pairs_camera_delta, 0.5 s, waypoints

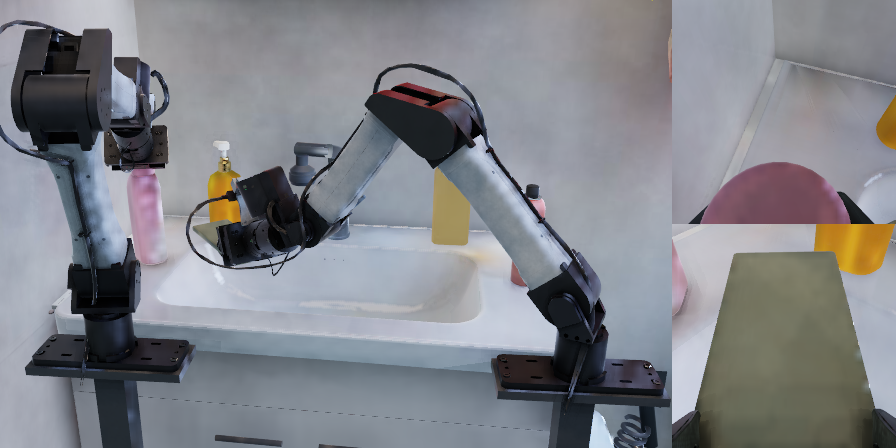R -167 33 1276, -48 10 87, 85 -18 49, 65. L -341 -108 1299, -14 25 96, 99 -6 16, 40. Camera 659, 0 -94 -35

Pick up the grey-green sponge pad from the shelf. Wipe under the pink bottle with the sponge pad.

R: position x=+0 y=+3 z=+1 rotation rx=-0.1 ry=-0.1 rz=-0.5 grip=-40 | L: position x=+1 y=+3 z=+0 rotation rx=-0.3 ry=+0.1 rz=-0.1 grip=-40
